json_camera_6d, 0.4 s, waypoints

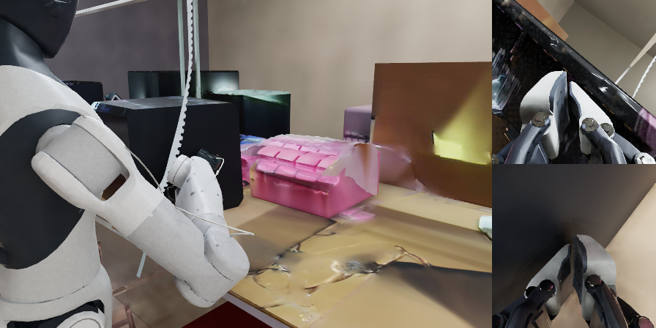R -152 101 1213, -6 27 96, 88 47 -8, 0. L -396 -209 1440, 90 -41 -15, -35 -47 -81, 0. Camera 451, -1 -97 -24
{"right": {"position": [-0.152, 0.101, 1.213], "rotation": [0.475, -0.838, 0.269, 0.878, 0.473, -0.076], "gripper": 0.000}, "left": {"position": [-0.396, -0.209, 1.440], "rotation": [-0.262, -0.778, 0.571, -0.351, -0.474, -0.807], "gripper": 0.000}}

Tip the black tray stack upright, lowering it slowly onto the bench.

{"right": {"position": [-0.163, 0.095, 1.214], "rotation": [0.466, -0.843, 0.269, 0.881, 0.471, -0.049], "gripper": 0.000}, "left": {"position": [-0.388, -0.213, 1.425], "rotation": [-0.250, -0.790, 0.560, -0.367, -0.458, -0.810], "gripper": 0.000}}
